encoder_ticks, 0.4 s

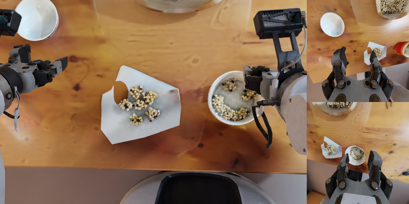R joints -65 -65 58 -116 -63 37 88, 405 -105 173, 40 23 -89, 13 -97 -19, 59. L joints 82 -72 -101 -115 56 -3 -87, 416 309 185, 47 -19 -86, -10 -98 16, 67. Camera 303 3 874, 5 13 -99, 3 -99 -13
1310,1313,2709,724,1334,2464,3044,59,2979,1227,896,744,2688,2011,1056,67

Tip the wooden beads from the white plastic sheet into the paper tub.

1380,1234,2525,803,1297,2594,3043,36,3040,1295,1020,756,2666,2153,1105,34
